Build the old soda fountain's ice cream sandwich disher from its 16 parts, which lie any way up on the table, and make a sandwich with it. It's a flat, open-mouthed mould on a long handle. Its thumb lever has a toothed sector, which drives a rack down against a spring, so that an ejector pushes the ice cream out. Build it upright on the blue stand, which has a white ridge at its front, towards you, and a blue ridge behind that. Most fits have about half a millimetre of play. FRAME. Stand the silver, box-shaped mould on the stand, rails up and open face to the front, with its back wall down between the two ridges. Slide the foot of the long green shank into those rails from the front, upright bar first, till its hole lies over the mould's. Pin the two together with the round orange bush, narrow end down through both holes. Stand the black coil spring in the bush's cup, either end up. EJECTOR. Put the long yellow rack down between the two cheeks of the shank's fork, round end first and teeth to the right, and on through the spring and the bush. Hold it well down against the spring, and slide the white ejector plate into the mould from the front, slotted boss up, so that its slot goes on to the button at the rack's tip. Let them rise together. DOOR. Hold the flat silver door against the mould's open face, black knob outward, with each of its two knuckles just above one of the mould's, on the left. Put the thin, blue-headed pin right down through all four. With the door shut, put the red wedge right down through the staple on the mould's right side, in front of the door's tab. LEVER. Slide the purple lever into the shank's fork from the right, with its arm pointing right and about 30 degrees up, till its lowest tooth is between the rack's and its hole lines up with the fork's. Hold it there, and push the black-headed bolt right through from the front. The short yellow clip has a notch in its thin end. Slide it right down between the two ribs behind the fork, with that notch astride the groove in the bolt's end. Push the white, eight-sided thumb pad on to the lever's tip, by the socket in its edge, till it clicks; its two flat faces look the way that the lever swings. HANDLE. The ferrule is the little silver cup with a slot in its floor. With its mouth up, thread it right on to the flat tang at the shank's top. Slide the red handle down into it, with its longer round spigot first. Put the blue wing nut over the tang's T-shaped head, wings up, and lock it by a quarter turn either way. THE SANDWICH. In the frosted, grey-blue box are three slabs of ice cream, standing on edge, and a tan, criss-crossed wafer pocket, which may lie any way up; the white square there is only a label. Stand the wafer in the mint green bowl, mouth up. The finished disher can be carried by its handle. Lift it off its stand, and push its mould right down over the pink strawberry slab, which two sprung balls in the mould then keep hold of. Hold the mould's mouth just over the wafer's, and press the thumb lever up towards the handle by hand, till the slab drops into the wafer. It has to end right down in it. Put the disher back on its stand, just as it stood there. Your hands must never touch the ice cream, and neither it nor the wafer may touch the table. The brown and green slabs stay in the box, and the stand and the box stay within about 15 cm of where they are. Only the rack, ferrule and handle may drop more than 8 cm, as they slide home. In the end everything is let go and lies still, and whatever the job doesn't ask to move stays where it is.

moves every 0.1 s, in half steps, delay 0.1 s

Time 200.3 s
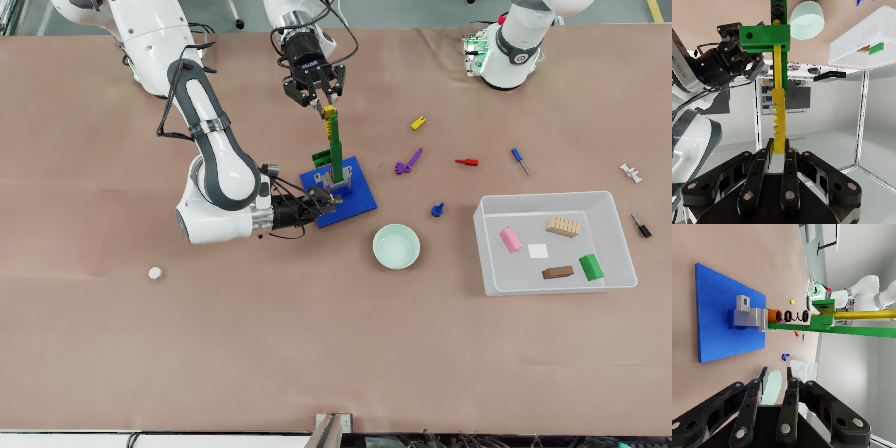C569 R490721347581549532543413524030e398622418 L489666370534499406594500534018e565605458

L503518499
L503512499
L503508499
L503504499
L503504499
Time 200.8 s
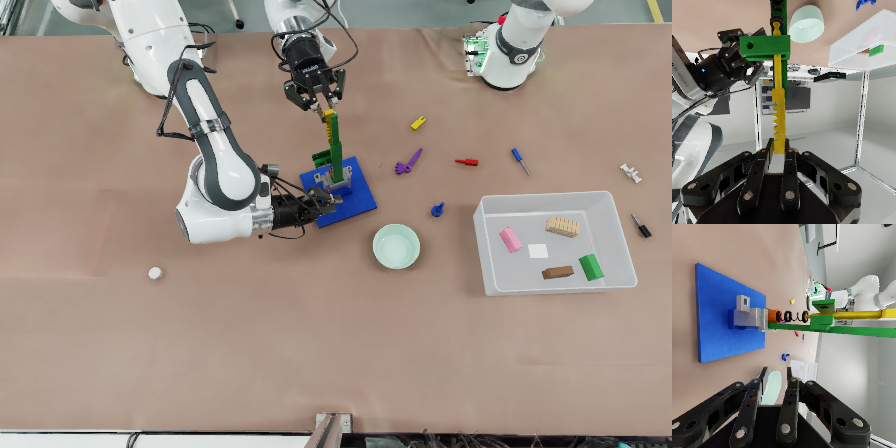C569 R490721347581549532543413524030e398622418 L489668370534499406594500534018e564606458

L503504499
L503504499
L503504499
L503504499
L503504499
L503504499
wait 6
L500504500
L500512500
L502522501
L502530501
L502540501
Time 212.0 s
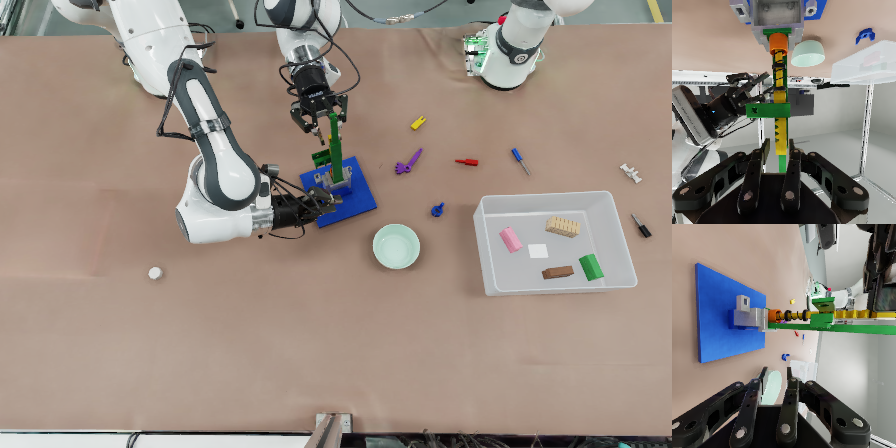C569 R490721347581549532543413524030e398622418 L488690372530500405595500530032e557613456

L516484551511482493500
L530482548516474489500
L537480543519470488500
L541478540521468487500
L544478540524466486500
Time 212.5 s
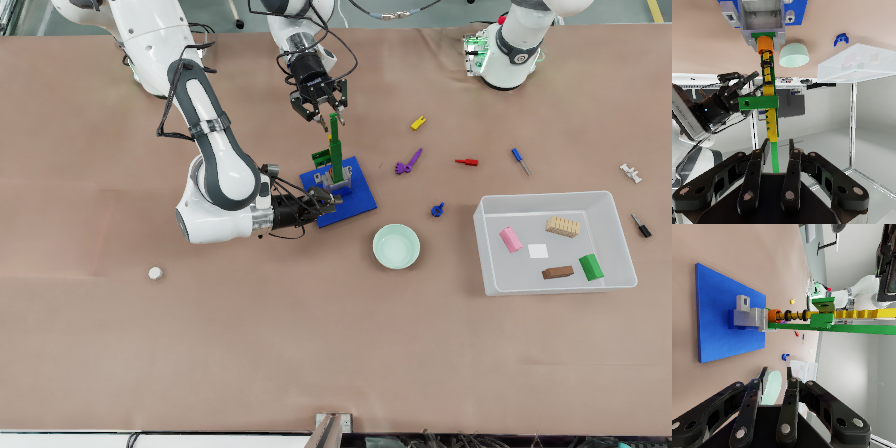C569 R490721347581549532543413524030e398622418 L492686379542503409591494542032e557613457

L551476544529464487500
L555474549531462486500
L565468555539454486500
L575464562545448487500
L584460566553440489500
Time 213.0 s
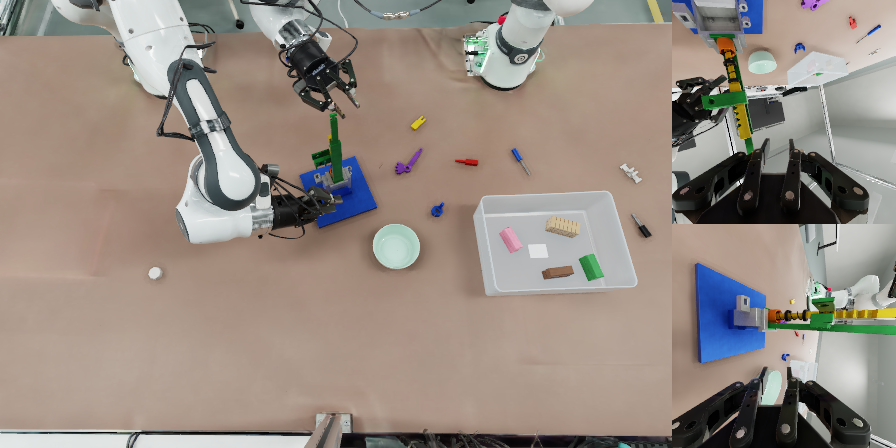C569 R490721347581549532543413524030e398622418 L502681386564512424576479561032e557613457

L590458567558436492500
L596458566562434497500
L598462567564432501500
L598464567566434506504
L596466566565436512500
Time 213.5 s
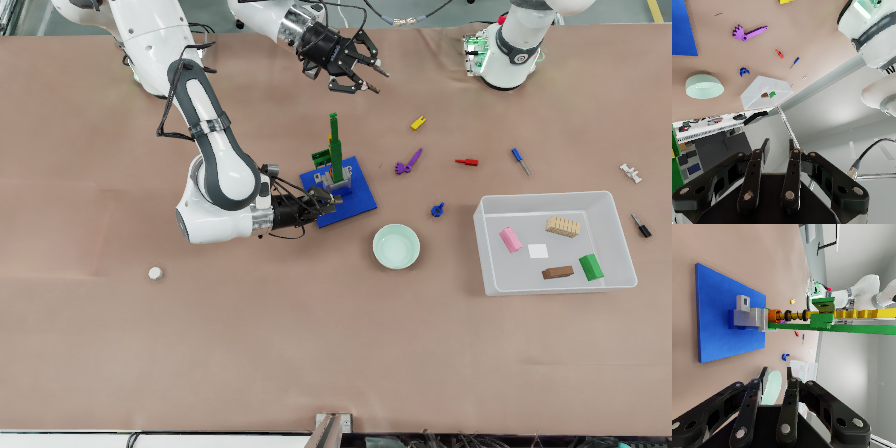C569 R490721347581549532543413524030e398622418 L521673397589528465545453576032e560611452

L594468565562438518505
L592468564560440521500
L596470561558440527500
L599472561556440531500
L610474562554438539500
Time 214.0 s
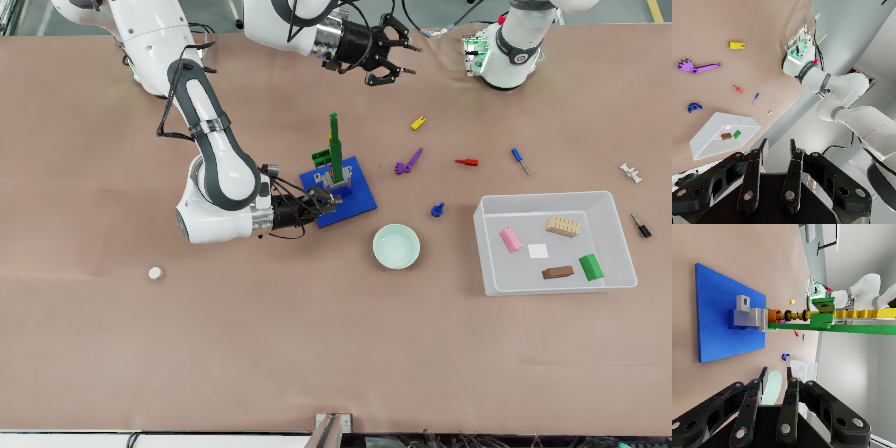C569 R490721347581549532543413524030e398622418 L537667406589543515521431570036e571605445

L619476566552436542500
L632482568547430553500
L638488569544426563500
L644496571536422572500
L645500574530420580500
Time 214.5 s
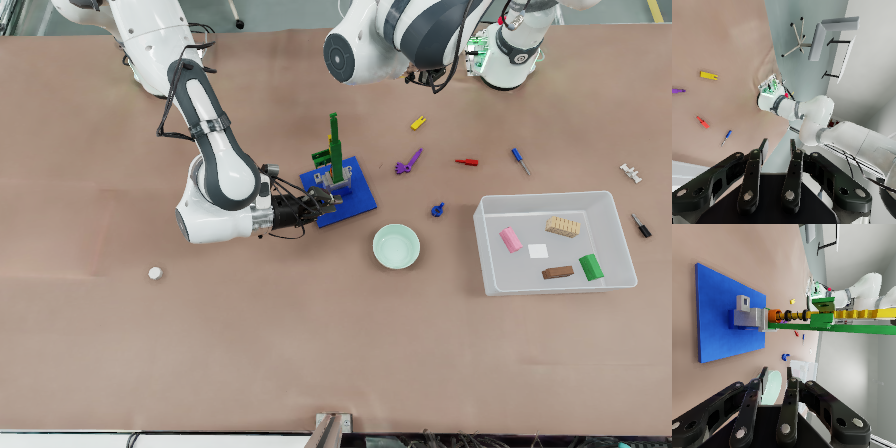C569 R490721347581549532543413524030e398622418 L560663411556552564514418555036e594594446

L641508576517416586506
L635512575508414588506
L628518571493412591507
L620522564483410592500
L615528554468408590500
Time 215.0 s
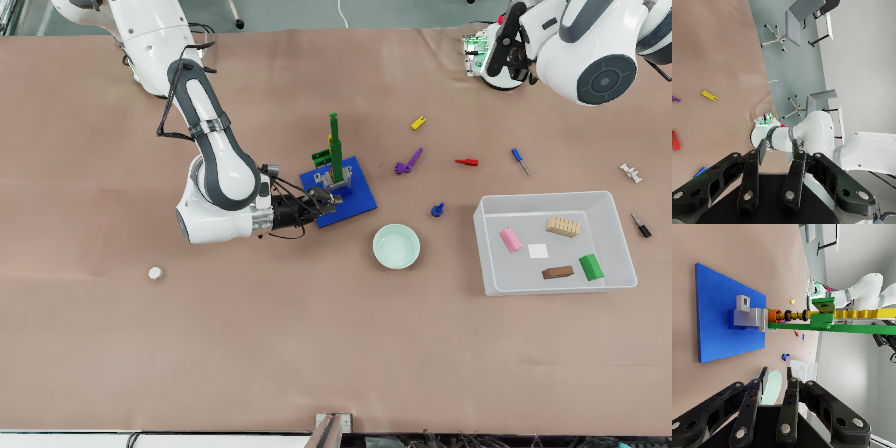C569 R490721347581549532543413524030e398622418 L592664417488559580521423560043e623587468

L611532544455404588500
L607536531441400581500
L604536520429396574500
L604538508419396559505
L606542497412396543505
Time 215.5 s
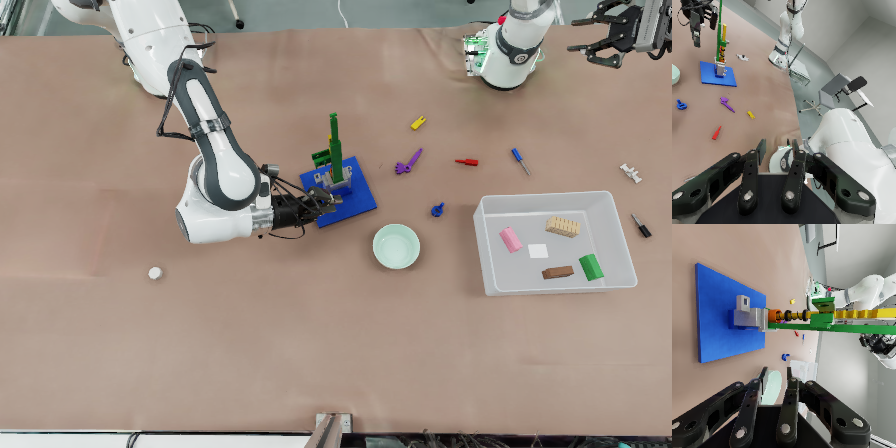C569 R490721347581549532543413524030e398622418 L621672421423556529499453589043e635597504

L605548487413404525506
L603550479417410514500
L602554469434430505500
L607558461448448502500
L609566453468472500500
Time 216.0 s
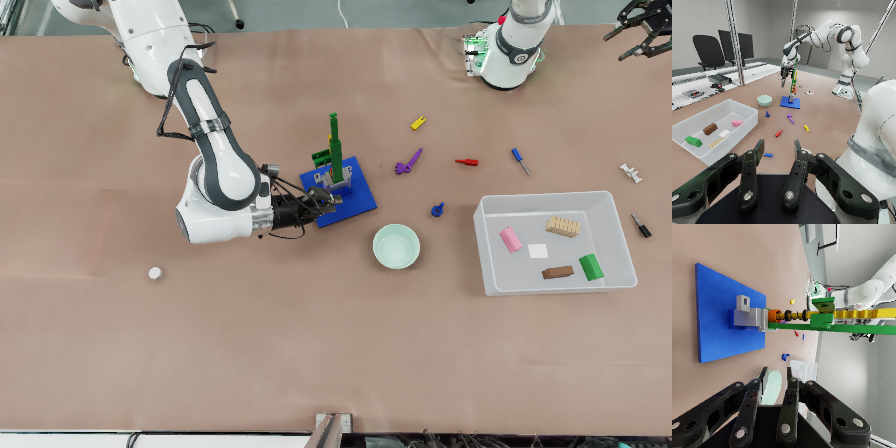C569 R490721347581549532543413524030e398622418 L648683420422546457448493585049e627614530

L614574449481490501500
L613578446491502499500
L618584446498506499500
L618592449503508499500
L614596451503506499500
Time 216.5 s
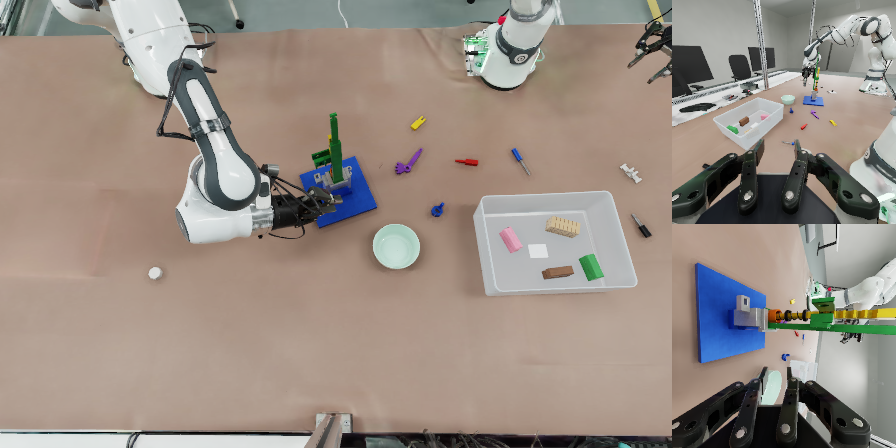C569 R490721347581549532543413524030e398622418 L669697413426541447442500582049e645620529

L614604451501506498500
L611610449
L609620441
L605626432
L592628422494502506500
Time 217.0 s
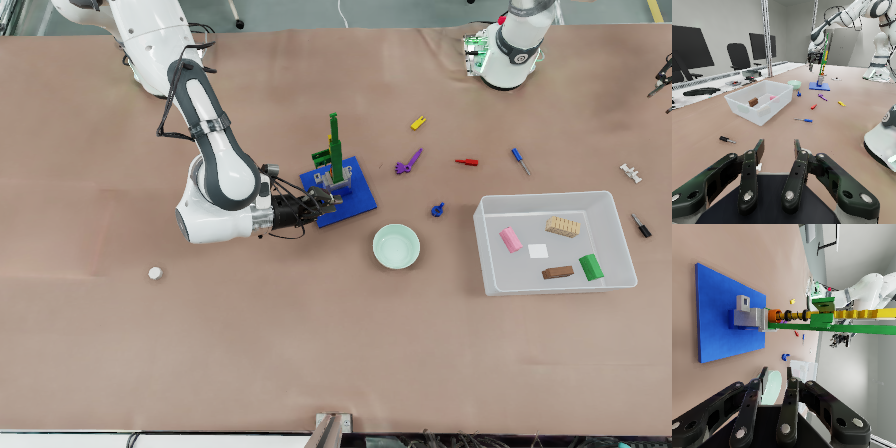C569 R490721347581549532543413524030e398622418 L692718407426547451444498583049e670627517

L579628417490502508500
L558616421489500510500
L545604427488500512500
L528582440489498510500
L519564451490498508500
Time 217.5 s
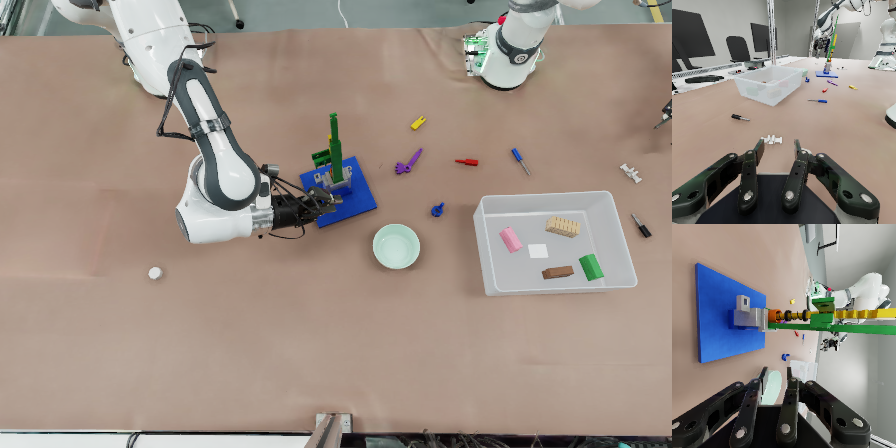C569 R490721347581549532543413524030e398622418 L705737397425546451445499583049e685642507

L509546461493498508500
L505536468494500506500
L498528471
L495524474
L489520475
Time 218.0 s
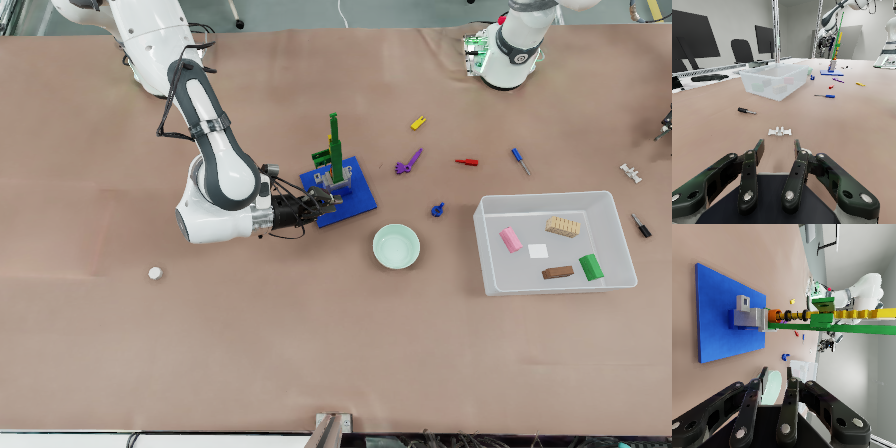C569 R490721347581549532543413524030e398622418 L708742394426544449443499582049e689650505

L487518479
L486516480497502505500
L484514479497502505500
L484514479497502505500
L484514479497502505500
L484514479497502505500
L484514479497502505500
L486514480497502505500
L492510486
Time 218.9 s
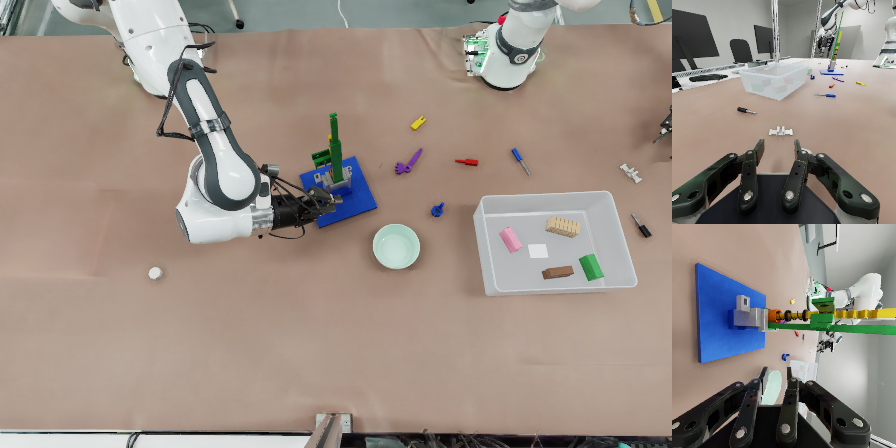C569 R490721347581549532543413524030e398622418 L707744392425543450445499583049e690651504

L498506492
hold
hold
L501496503
L499496502
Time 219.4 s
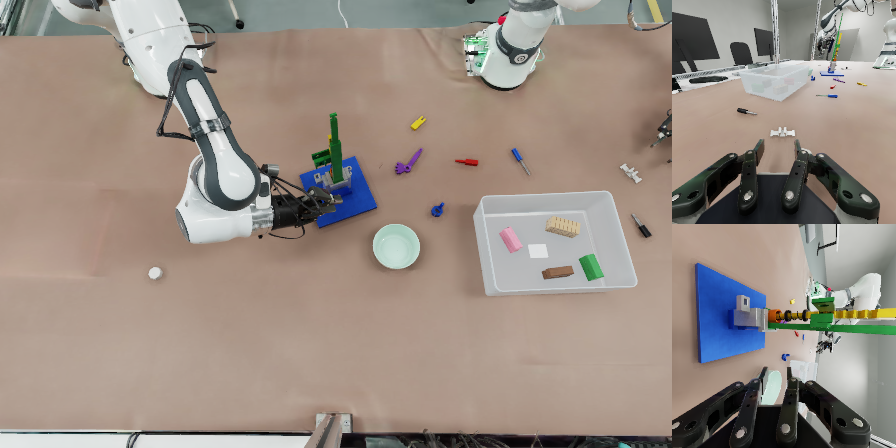C569 R490721347581549532543413524030e398622418 L706745391424542450444500583049e690654503

L499496502
L499496502
L499496502
L496496502
L496496502
L496496502
L490498497500500500488
L482500492500500500488
L463506480500500500488
L445510468
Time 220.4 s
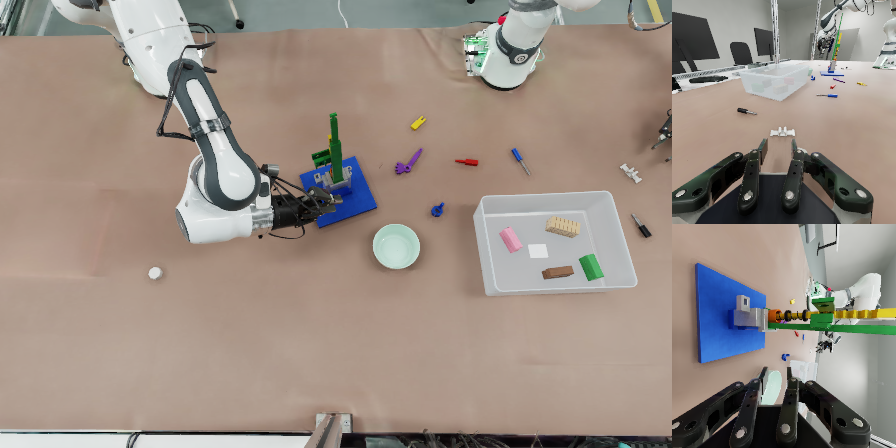C569 R490721347581549532543413524030e398622418 L706745391424542450445500584037e691654503

L432514458
L426514452
L434514459
L446516466
L462518478
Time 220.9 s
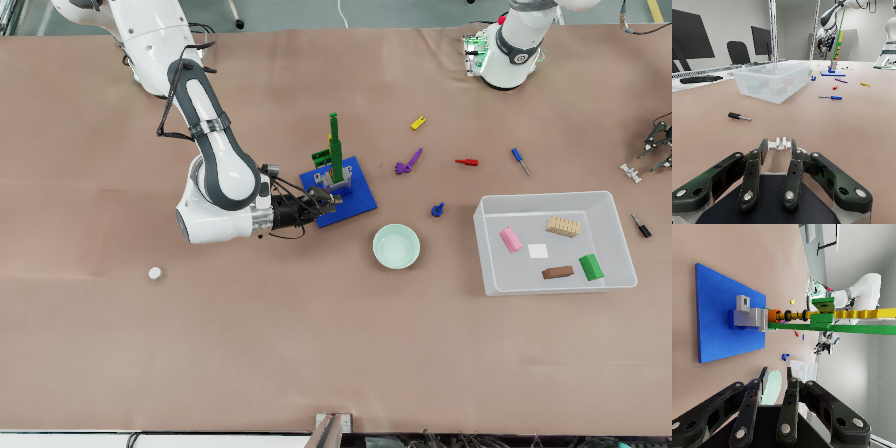C569 R490721347581549532543413524030e398622418 L695748384423542451446499584037e691656502

L474520485
L482518492
L485516494
L487512495
L489508496
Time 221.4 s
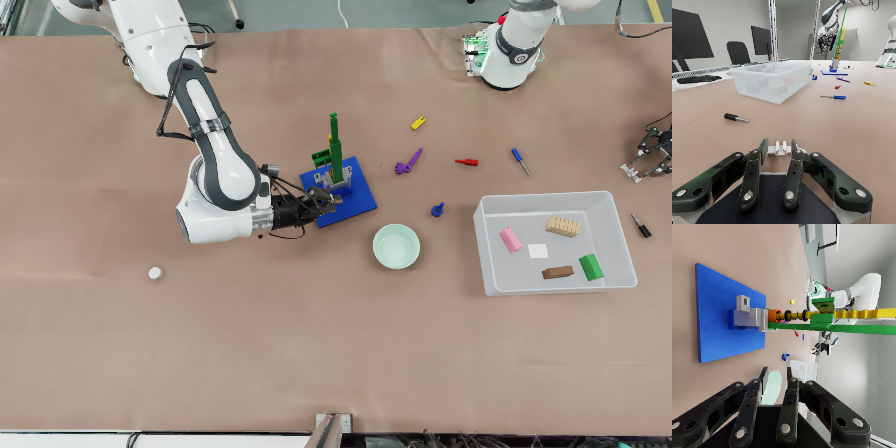C569 R490721347581549532543413524030e398622418 L693750383424541451446500584037e691657502

L489506496
L489506498
L489504498
L491504499
L491504499
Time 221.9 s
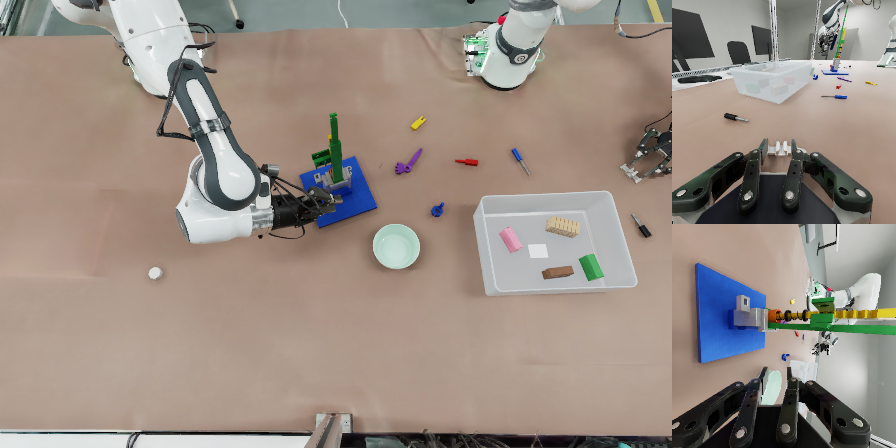C569 R490721347581549532543413524030e398622418 L693751382424541450445500584037e691658502

L491504499
L491504499
L491504499
L492502502
L494500503
L498498503
L500498504
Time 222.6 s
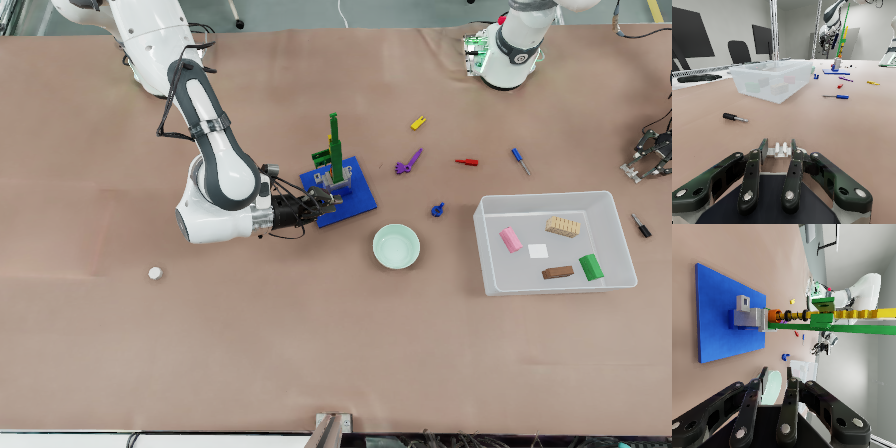C569 R490721347581549532543413524030e398622418 L692751381424542450445500583037e691658503

L501498505
L501498505
L501498505
L501498505
L501498505
L501496505
L500496504
L498496503
L499496502
L499498502
hold
L497500501
hold
L496502500
L496504500502502501500
L496506500
L498506499
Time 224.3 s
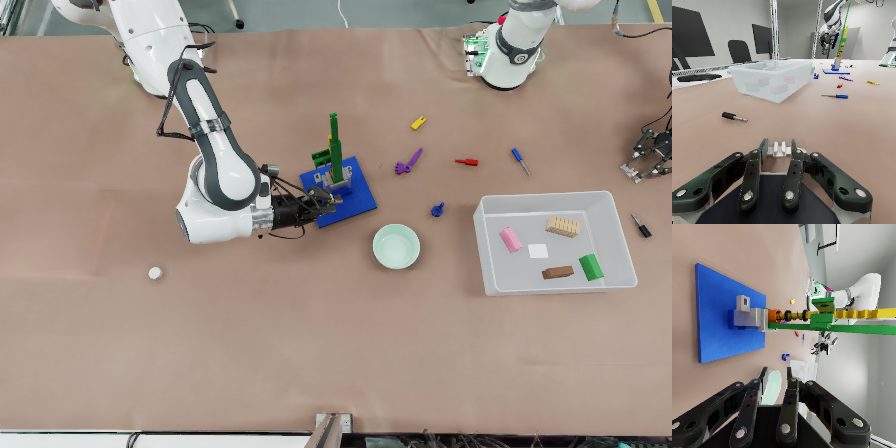C569 R490721347581549532543413524030e398622418 L692752382424542450445499583037e691658503

L497504498499502502463
L498502496499502502463
L498502496499502502463
L498502496499502502478
L498502496499502502482
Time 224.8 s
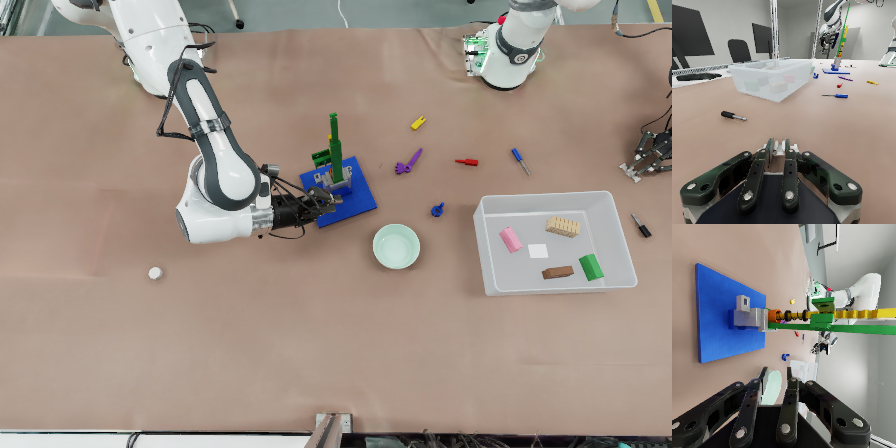C569 R490721347581549532543413524030e398622418 L692752383424542450445499583019e691658503

L498502496499502502482
L498502496499502502482
L498502496
L498502496
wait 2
L505502499
L507502500
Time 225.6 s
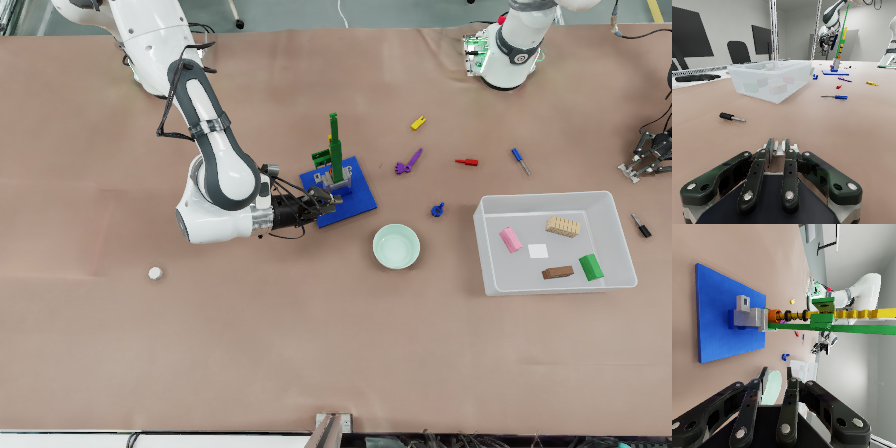C569 R490721347581549532543413524030e398622418 L690752382424541450445499584019e691659503

L507502500
L507502500
L507502500
L506502501
L506502501
L506502501
L506502501
L506502501
L506502501
L506502501
L504502500
L504502500
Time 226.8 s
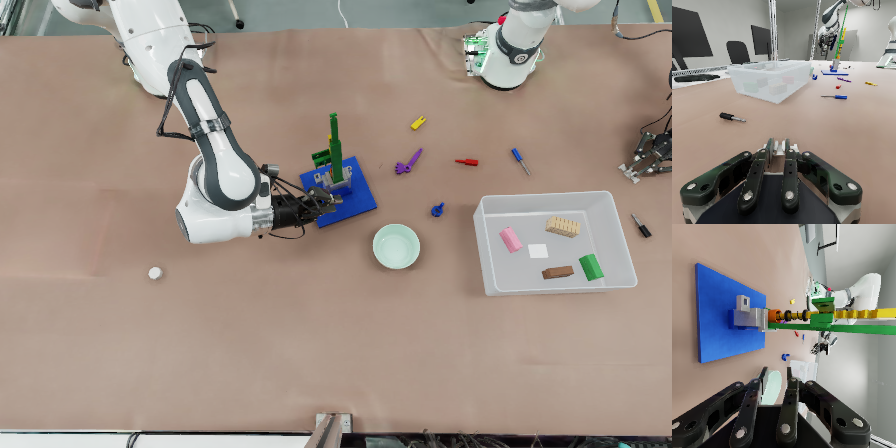C569 R490721347581549532543413524030e398622418 L691752382423541451446499584019e692659502

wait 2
R491492499495494501500 L502498501
R484482500490488501500 L502496501
R467464501480476502500 L502486501
R452446502471468502500 L500478500
R445432507465462500500 L500466500
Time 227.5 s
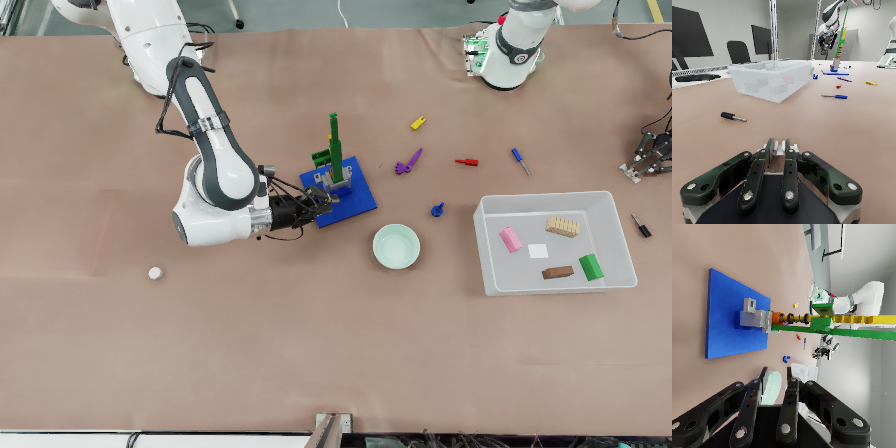C569 R486719346577553536542416534030e397621418 L692752382424541450445499584019e692659502

R444422513462460498500 L496456500
R446418521463458497500 L492452502
R451420529463456497500 L490452506
R451418541460452497500 L487458511
R451414548456446495500 L485466514
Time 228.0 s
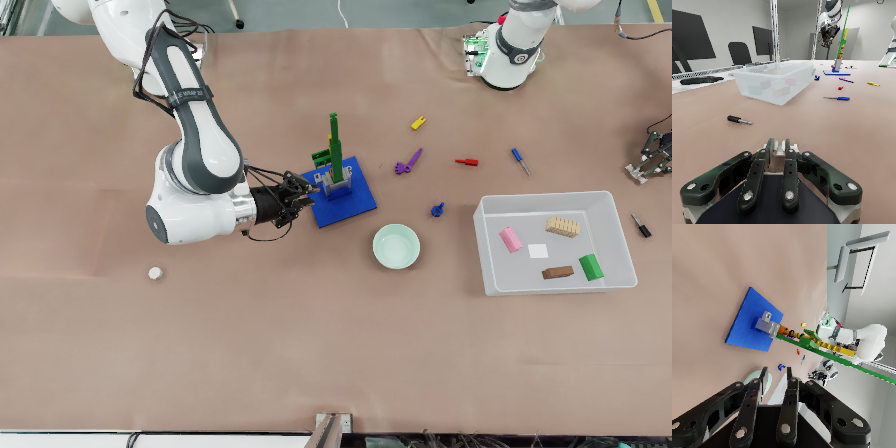C569 R476706348565563543530427562030e393614422 L693749380424541450445501583019e691658503

R451404559450438494500 L485470514
R449396570446430494500 L482474515
R450388584442422492500 L481474512
R455386596441416491500 L481474512
R464388604441410491504 L481474512
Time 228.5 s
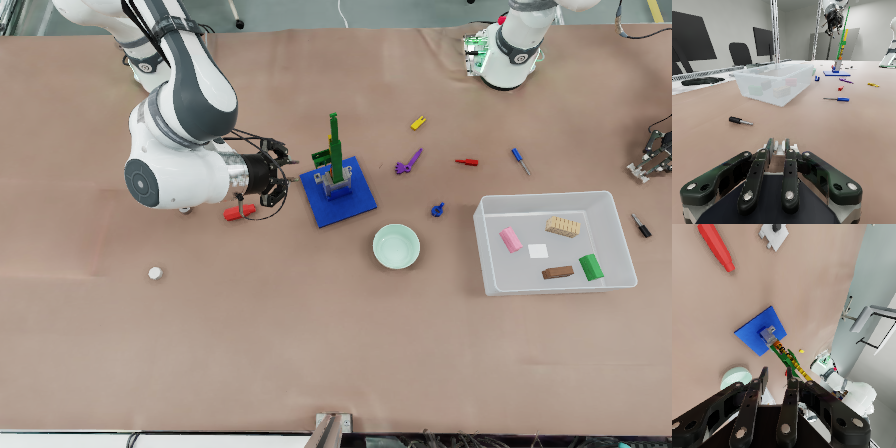C569 R467688357545578543495454589030e387603432 L694748380424541449445501583019e691658503

R471394608441406491500 L481474512
R484406606442404489505 L481474512
R496418602442402489500 L481478512
R511434592441398491500 L484484511
R525448584440394492500 L487492511
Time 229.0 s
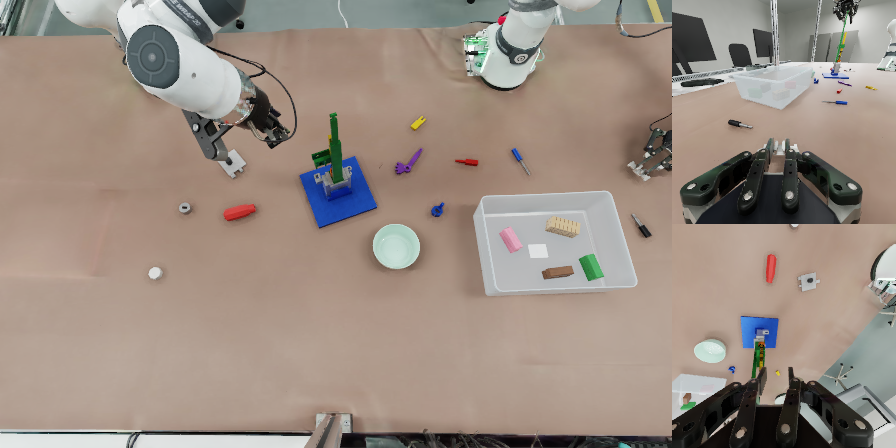C569 R463670373521593531441487579035e378593446 L693745381424541450445500584019e691658504

R539464572440392492500 L490496508
R550478562440392495500 L492498505
R556496542445396498500 L494498503
R561510531449400500500 L494498503
R564526514452406502500 L496498502
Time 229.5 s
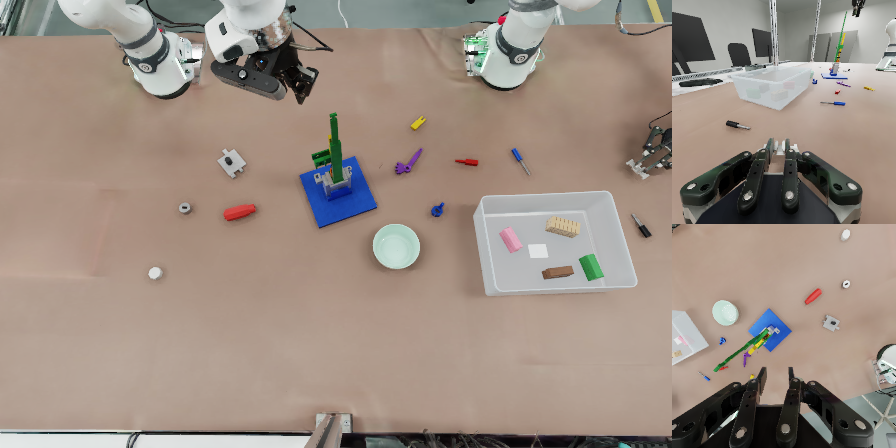C569 R472665381508600504404506528035e374589454 L692745382423541450445499584019e690657505

R565536504454412503500
R563544495460420504500
R563548491464428506500
R555550489471442506500
R548550489476452505500
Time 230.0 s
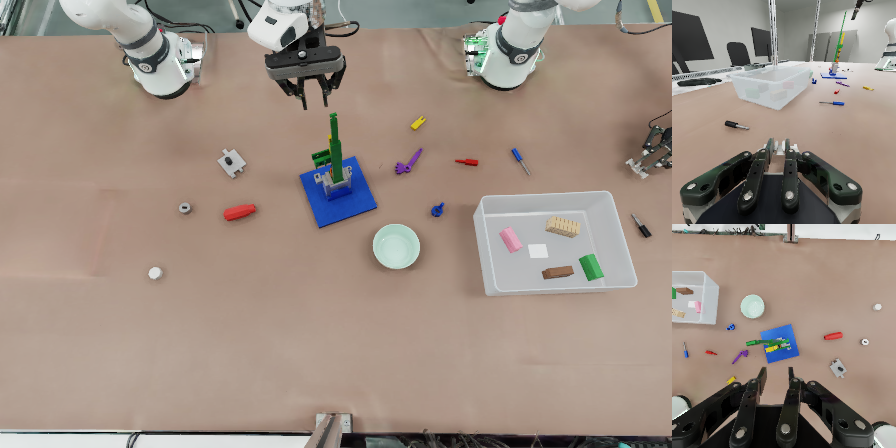C569 R482672378506598481402502481035e377590455 L692745382423541451446499584019e690656505

R536544494486466501500
R527538497491474499500
R520528502494482499500
R516520505495486497500
R512512507498488496500
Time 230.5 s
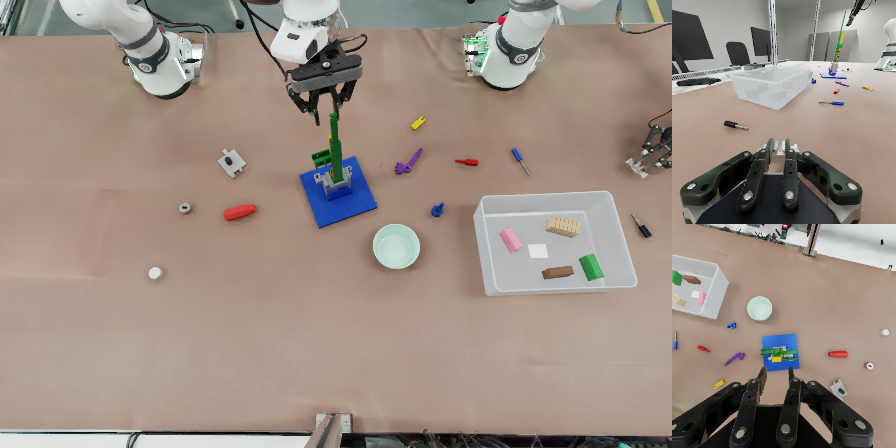C569 R486679376506597476404498471035e381592455 L691745382423542451446499584019e690656505

R511508509498490496500
R509506508498490496500
R511504509498490496500
R509504508498490496500
R508504510498490496500
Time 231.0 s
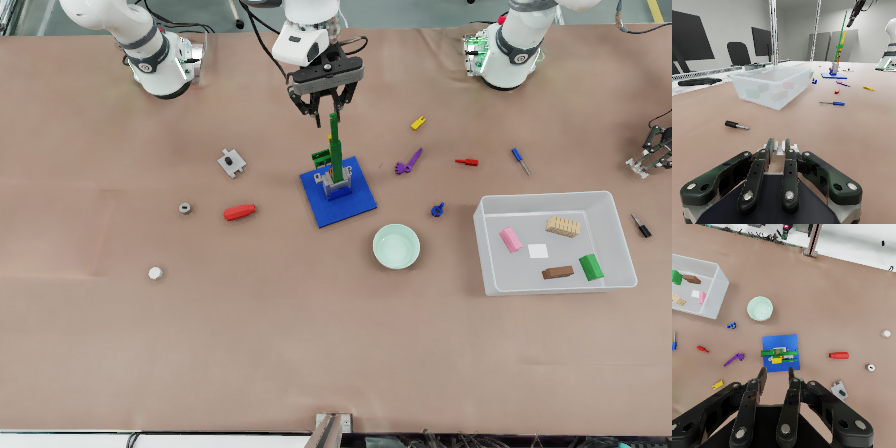C569 R486680376506597476405498470035e382592454 L692745382424541450445499584019e690656505

R508504510498490496500
R508504510499490497500
R508502510499490497500
R508502510499490497500
R508502510499490497500
R508502510499490497500
R508502510499492497500
R506502510
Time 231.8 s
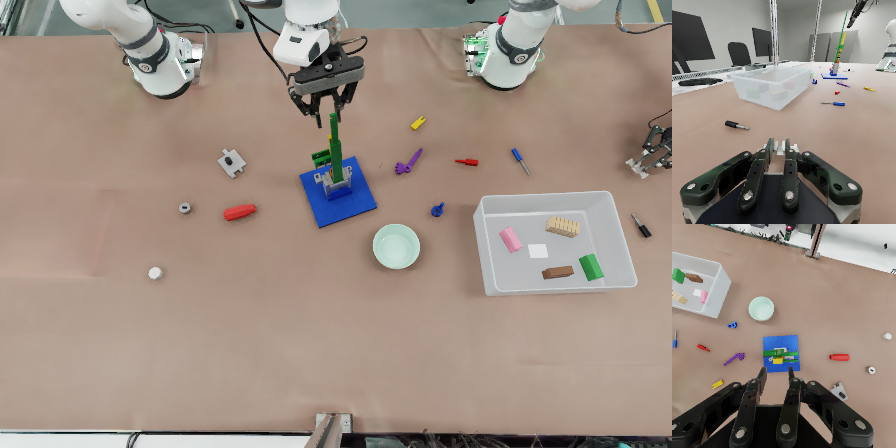C569 R487680376507597475406498467035e382592455 L692745382424541450445499584019e690656505

R502500508
R501498505
R500498504
R500498504
R500498504
R500498504
R500498504
R500496504
R498496503
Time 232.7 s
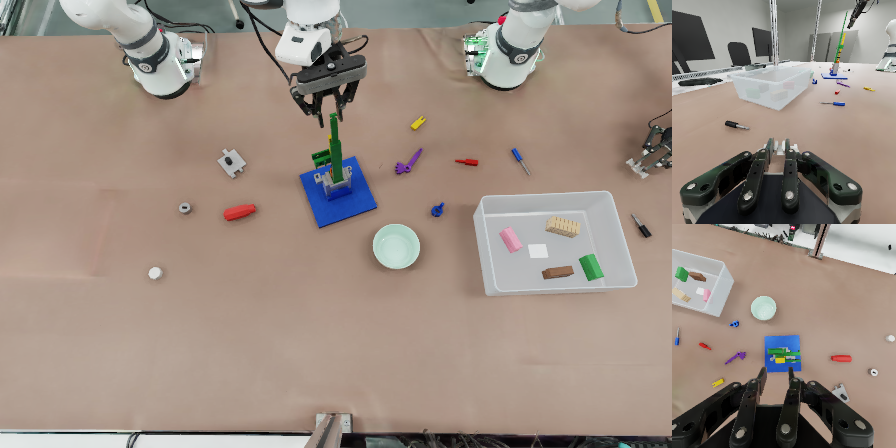C569 R487681376508597475406499466035e382592455 L691745382424541450445499584019e690655505

R498496503
R496496502
R497502501
R497508501
R497518498
R499524495
R500532493
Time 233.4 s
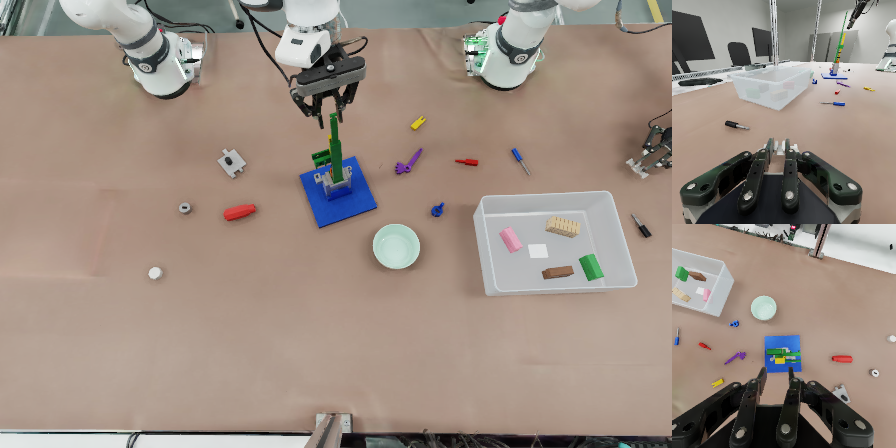C569 R487682376508597475406499466035e382592454 L691745382424541450445499584019e690655505

R503536490
R505538487
R508540486501500498500
R510536487
R509532489
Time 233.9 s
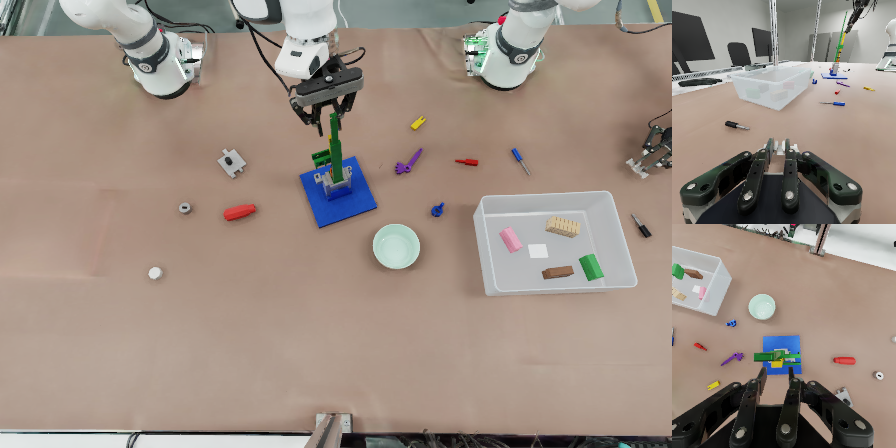C569 R486688374509596475406499465035e383592454 L691745382424541450445499584019e690655505

R509524493
R508516495
R508510498
R508508498
R508506498
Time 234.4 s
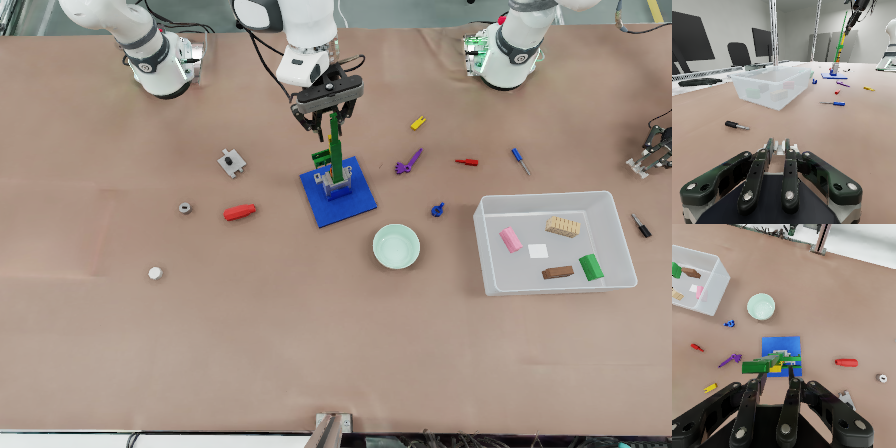C569 R486690374509596475406499465035e384593453 L691745382424541450445499584019e690655505

R508506498
R508506498
R508506498
R508506498
R507506500
R507506500
R507502500
R507500500
R507498500
R507498500
R505498499
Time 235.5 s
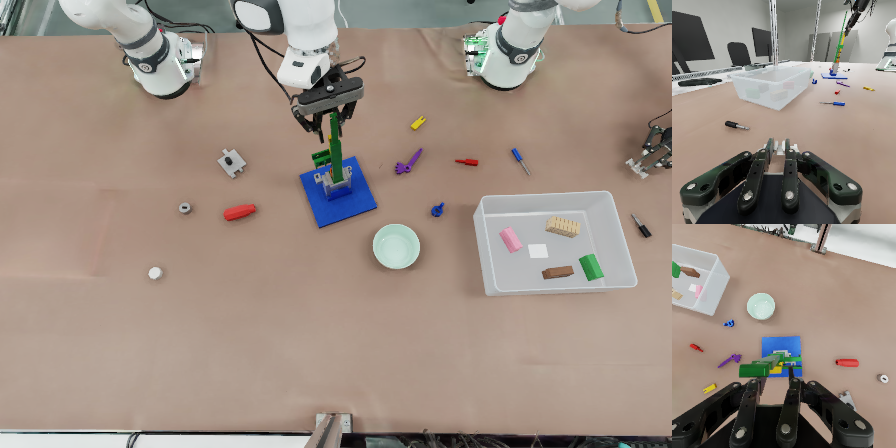C569 R487691374509596475406500466035e384593453 L691745382424541450445499584019e690655505

R505498499
hold
hold
hold
R501500498502500501465
R500500500502500501465
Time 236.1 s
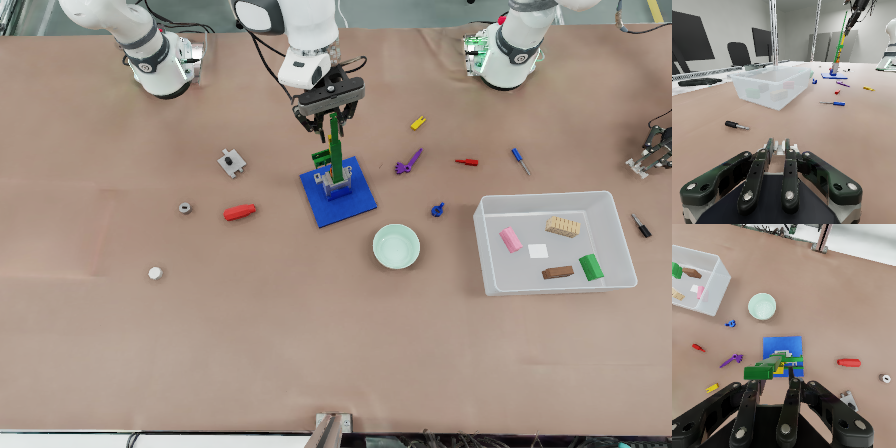C569 R488691374510596476406501466034e385593453 L691745382424541450445499584019e690655505

R498500499502500501466
R497500501502500501482
R497500501502500501483
R497500501501500503483
hold
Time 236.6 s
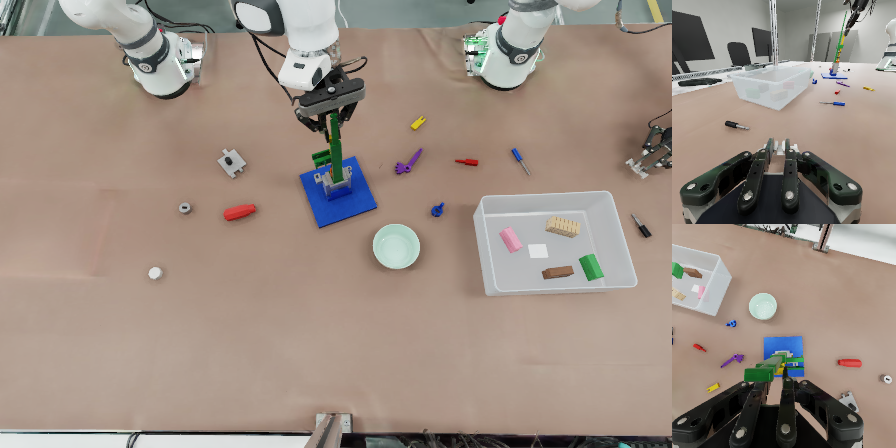C569 R488691373510597476406501465018e385594452 L691745382424541450445499584019e690655505

hold
R496500502
R496500502
R496500502
R496500502
R496500502
R496500502
R496500502
R496500502
R496500502
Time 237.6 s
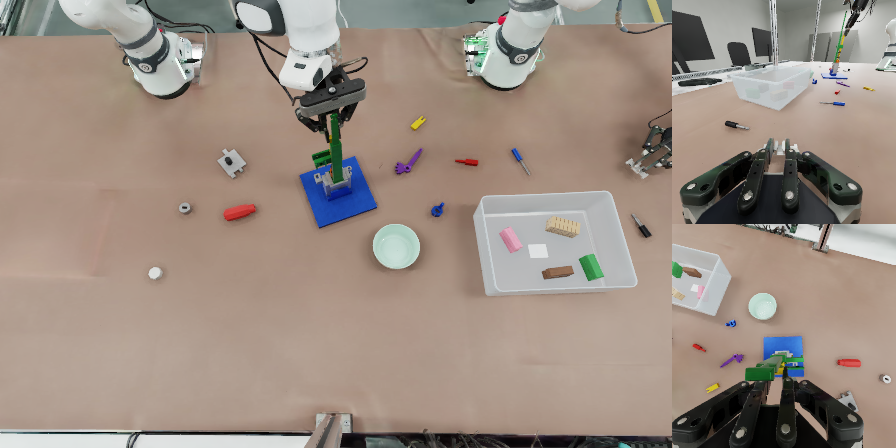C569 R488691373509597476406500465018e385594452 L691745382424541450445499584019e690655505

R496500502
R496500502
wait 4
R497504501
R497508501
R497514501
R497520501
R500526500
R500532500
R500534500
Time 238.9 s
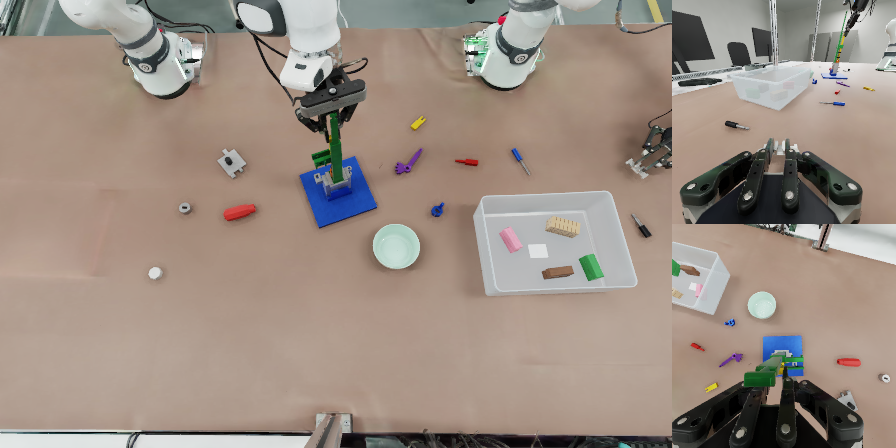C569 R488692374508597477406499465018e386594452 L691745382424541450445499584019e690655505

R501534498
R501530498
R501530498
R501526498
R501524498
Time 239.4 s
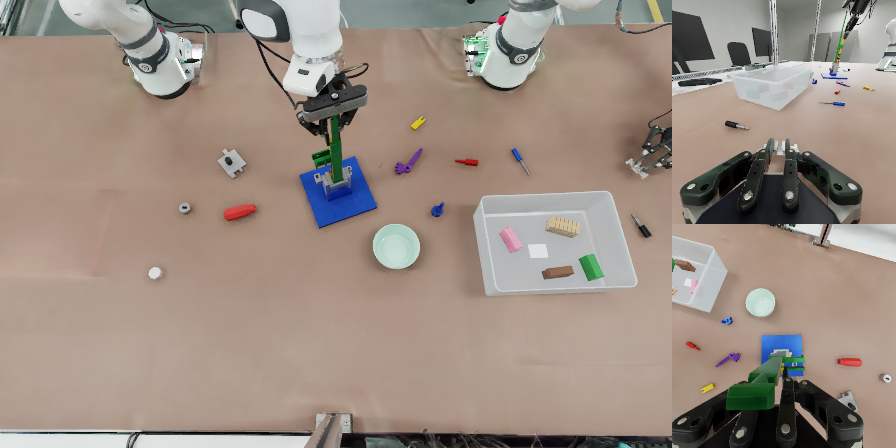C569 R488695374507597477406499465018e387595452 L691745382424541450445499584019e690655505

R499520497
R499518497
R499516497
R499516497
R499516497
R499514497
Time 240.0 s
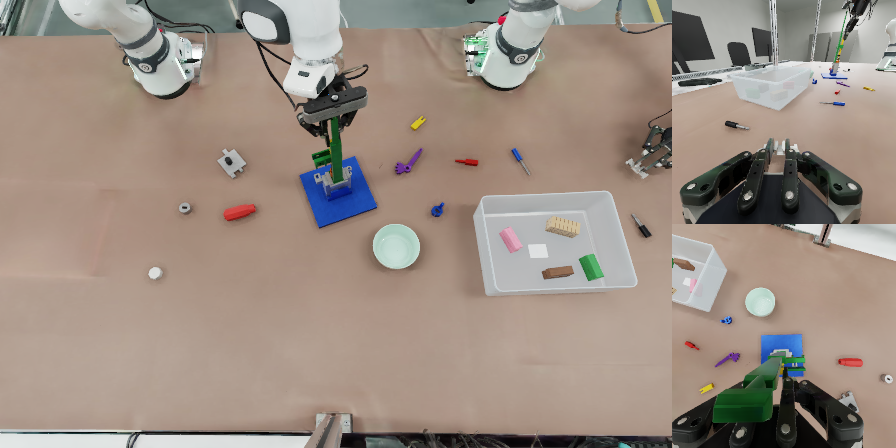C569 R488696374507597477406499465018e388595452 L691745382424541450445499584019e690655505

R502508497
R502502497
hold
hold
hold
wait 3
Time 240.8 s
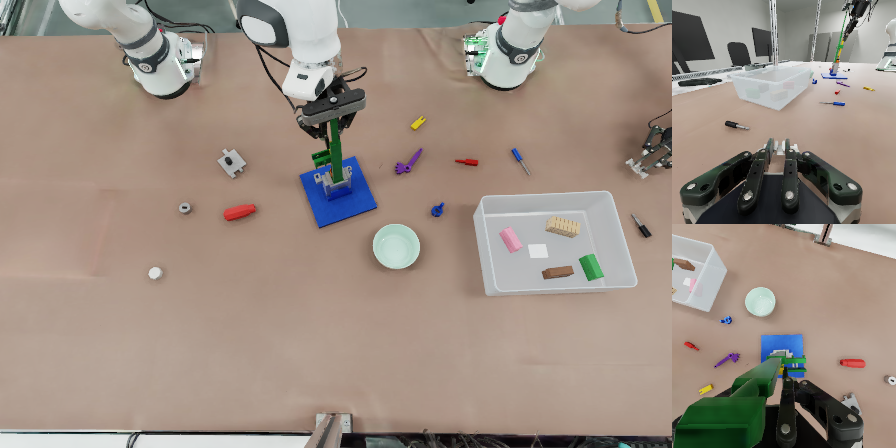C569 R487698374508597477406500465018e387595452 L691745382424541450445499584019e690655505

hold
L487484502
L476468502
L443430506
L412396511
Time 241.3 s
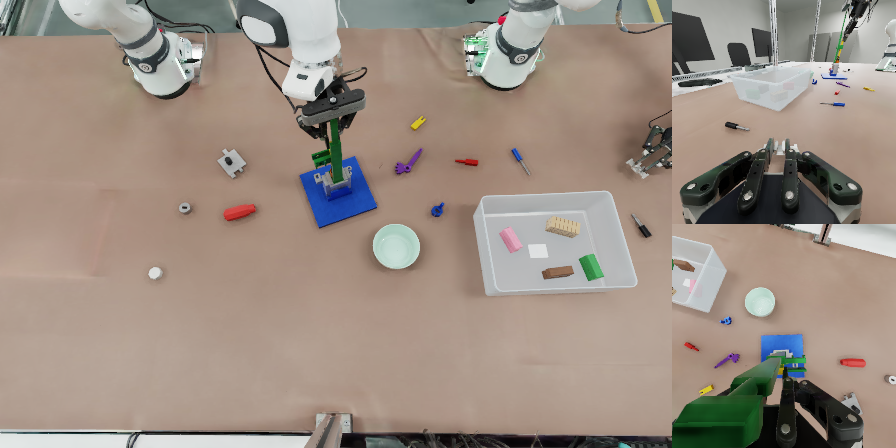C569 R487698374508597477406500466018e387595452 L690743381423541451446500584019e688653507

L381368521
L361358532505496499490
L348362538506496497490
L339372540508496498490
L345392539517494494490
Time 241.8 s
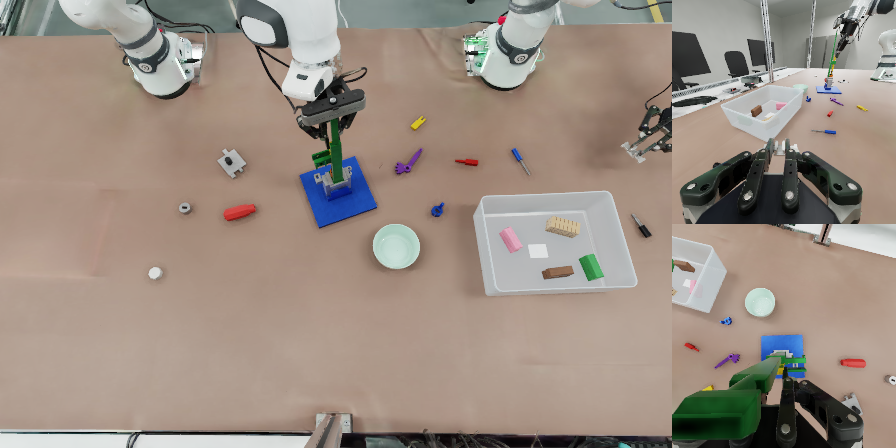C569 R488698373509597476406500466018e387595452 L668717382423540451447501585019e678642517

L353406532524492491490
L377430527538488483490
L397448525548486477490
L419468524556482472490
L434480521557480471490
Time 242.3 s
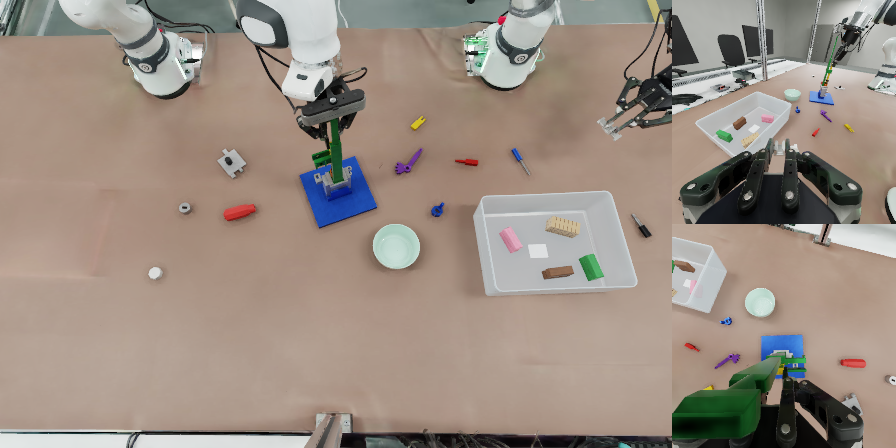C569 R488698373509597476406500466018e387595452 L645700386428555457443489581019e662627524

L444488520554476467490
L449492519550474467490
L452490518544470465490
L453488517539468465490
L454484515536464463490
